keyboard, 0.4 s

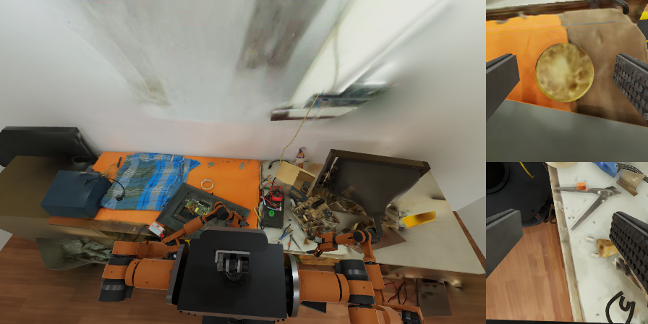R 375 1215 356, -44 89 14, 29 0 96, 67. L 25 1325 478, 48 87 -12, -22 -1 -98, 71. Camera 1351, 0 78 62, 100 0 0

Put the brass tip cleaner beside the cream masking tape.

L> f6 z2
